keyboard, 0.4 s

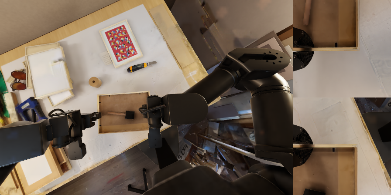R 21 567 -6, -1 100 0, -100 -1 -7, 7. L -263 567 -28, -1 99 14, -100 0 -7, 6. Camera 701, 0 99 11, 100 0 0

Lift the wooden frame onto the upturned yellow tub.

R> a1 f2 s1 x7 L> a1 f1 x6
